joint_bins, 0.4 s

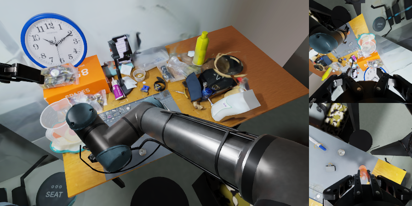R joints 136 -68 103 -125 -90 -4, 304 207 70, 0 -1 -100, -77 64 0, 27. L joints 72 -126 111 -103 -82 -16, 377 355 432, 49 -2 -87, 2 100 -1, 88. Camera 85 -1 769, 56 4 -83, 4 -100 -2

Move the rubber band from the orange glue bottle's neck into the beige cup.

117 104 124 155 128 117 57 128 128 128 128 128 128 255
